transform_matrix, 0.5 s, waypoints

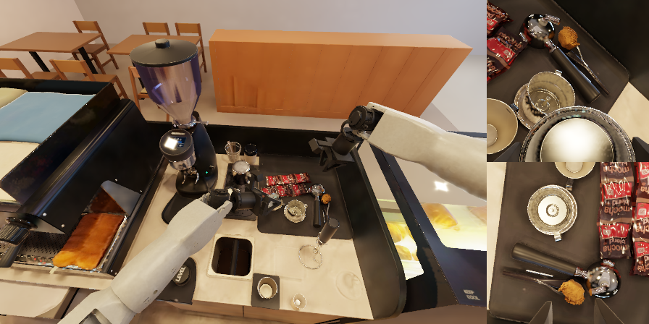R 614 -224 283, -2 27 -96, 100 9 1, 25. L 536 -39 187, 27 -86 -43, -75 -47 46, 64. Base. Camera 157 62 822, 67 0 -75, 0 -100 0
right matrix: -0.090 0.996 -0.015 0.614 0.957 0.091 0.274 -0.224 0.274 0.010 -0.962 0.283; gripper: 0.025
left matrix: 0.598 -0.754 0.274 0.536 -0.198 -0.469 -0.861 -0.039 0.777 0.460 -0.429 0.187; gripper: 0.064
base: 0.000 0.000 0.000

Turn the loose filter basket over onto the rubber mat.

right matrix: -0.087 0.996 -0.013 0.618 0.962 0.087 0.260 -0.224 0.261 0.010 -0.965 0.283; gripper: 0.026
left matrix: 0.537 -0.797 0.278 0.533 -0.479 -0.559 -0.677 -0.046 0.694 0.230 -0.682 0.142; gripper: 0.053
